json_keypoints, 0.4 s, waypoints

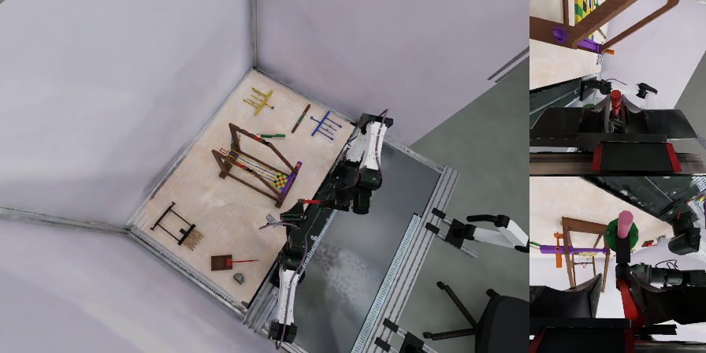R 28 -17 216, 43 40 -81, -52 84 15, 54. L 103 49 214, 53 -82 -20, 21 -10 97, 20. Camera 128 300 1298, 15 -24 -96, -84 -54 1
{"right": {"points": [-23.7, -65.6, 312.9, 46.7, -48.5, 210.3, 8.4, 13.9, 221.1]}, "left": {"points": [38.6, 147.7, 238.5, 106.7, 47.1, 233.5, 98.3, 51.1, 195.1]}}

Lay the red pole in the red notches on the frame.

{"right": {"points": [-24.3, -62.9, 314.1, 45.3, -43.4, 211.0, 6.2, 20.4, 224.7]}, "left": {"points": [42.2, 149.1, 239.9, 112.0, 51.9, 226.8, 107.7, 53.5, 207.3]}}
